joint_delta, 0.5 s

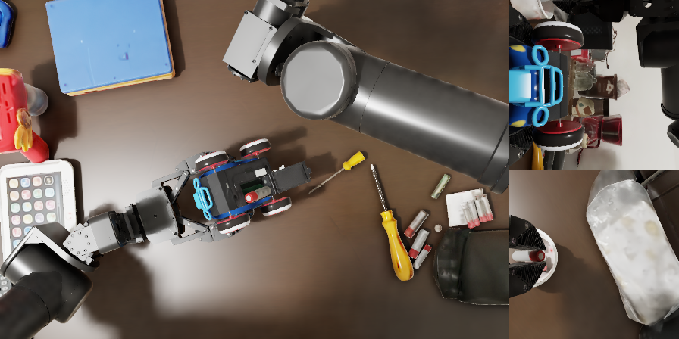R joints -59 -15 84 -73 -129 -10 -78, 523 -53 89, 29 -19 -94, -58 -81 -1, 13. L joints -18 43 -78 -65 41 -56 -32, 291 50 111, 25 -97 -3, -97 -25 0, 76. Camera 296 -28 857, 2 8 -100, -9 -99 -8

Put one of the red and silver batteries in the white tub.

R496513530532480497528510 L500500500500500500500459
